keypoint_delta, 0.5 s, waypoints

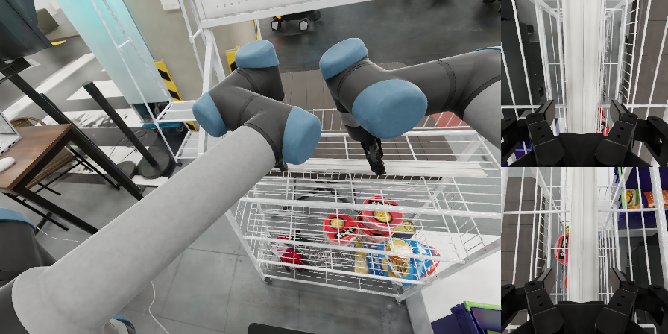R 240 450 358, 40 91 -8, -20 0 -98, 66. L 13 454 405, 12 99 -3, 19 1 98, 66. Camera 1400, -14 75 64, 98 19 0

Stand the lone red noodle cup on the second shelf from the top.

R523469448460519495436512493 L521475419457497527532505520
